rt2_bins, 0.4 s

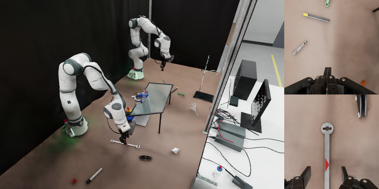R 448 -446 61, 13 4 -99, 24 -97 0, 62. L 381 401 281, -5 1 -100, 4 -100 -2, 1. Camera 954 -1103 1122, -39 70 -60, 88 48 0

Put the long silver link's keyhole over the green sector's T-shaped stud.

0 128 128 128 128 128 128 76 128 128 128 128 128 128 254
